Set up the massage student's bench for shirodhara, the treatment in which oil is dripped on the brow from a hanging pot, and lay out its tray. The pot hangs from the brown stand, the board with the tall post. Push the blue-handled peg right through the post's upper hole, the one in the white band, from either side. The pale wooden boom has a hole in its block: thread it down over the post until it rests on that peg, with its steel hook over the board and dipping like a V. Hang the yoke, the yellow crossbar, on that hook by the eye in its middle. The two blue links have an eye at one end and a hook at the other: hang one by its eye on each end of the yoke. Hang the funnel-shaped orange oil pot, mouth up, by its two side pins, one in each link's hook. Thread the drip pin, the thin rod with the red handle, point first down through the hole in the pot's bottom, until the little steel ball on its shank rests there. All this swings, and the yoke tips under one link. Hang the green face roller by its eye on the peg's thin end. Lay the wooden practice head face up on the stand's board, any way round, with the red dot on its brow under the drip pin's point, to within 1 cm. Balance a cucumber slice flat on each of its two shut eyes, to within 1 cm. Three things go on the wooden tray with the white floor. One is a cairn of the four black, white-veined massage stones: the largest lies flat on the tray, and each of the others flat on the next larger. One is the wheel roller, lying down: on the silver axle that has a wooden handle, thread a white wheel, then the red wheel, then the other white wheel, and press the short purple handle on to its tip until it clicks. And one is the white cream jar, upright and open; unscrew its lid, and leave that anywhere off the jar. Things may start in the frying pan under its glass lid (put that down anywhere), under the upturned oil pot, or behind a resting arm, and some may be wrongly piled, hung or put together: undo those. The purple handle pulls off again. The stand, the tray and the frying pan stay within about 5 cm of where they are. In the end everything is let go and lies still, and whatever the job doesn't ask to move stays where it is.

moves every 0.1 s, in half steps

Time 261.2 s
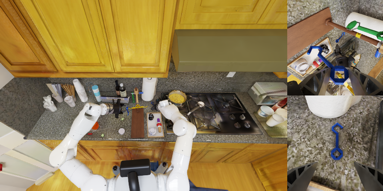C547 R535762452484581556596500527060e565668340 L471702405561561551514429569027e385689310

L520508503
L519512502
L517514502e499492498
L514516502e498492496
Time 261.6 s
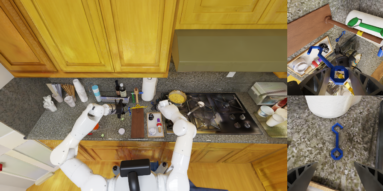C547 R535762452484581556596500527060e565668340 L475704405561561551514429569027e386689311

L512516501500498500490
L510516502502494499490
L509518500500492500490
L506516499500490500490
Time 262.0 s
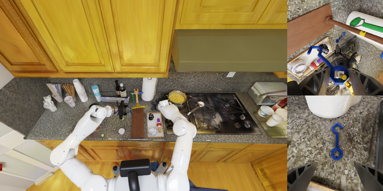C547 R535762452484581556596500527060e565668340 L477707405558561554511428569027e386689311

L507512501499490498490
L507514501499492498490
L507514501500492500490
L507512501500492500490e498490496
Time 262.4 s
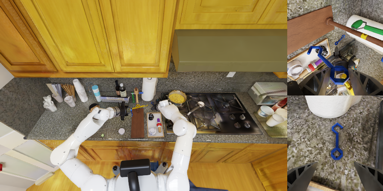C547 R535762452484581556596500527060e565668340 L479709406555561557506429570027e386689310

L509510500500492500490e498488496
L504508500500492500490
L504508500500494500490
L504504498500498500522
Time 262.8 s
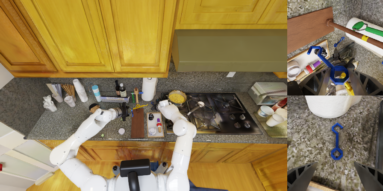C547 R535762452484581556596500527060e565668340 L480710406552561560503428570028e386688310

L504504498500500500522
L502502499499500498518
hold
hold
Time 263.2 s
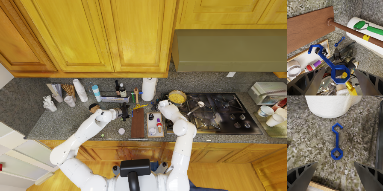C547 R535762452484581556596500527060e565668340 L480711406553561560503429570047e386688310

hold
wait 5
R499516512502502499486
R497530524502502499486
R497528515499500498492
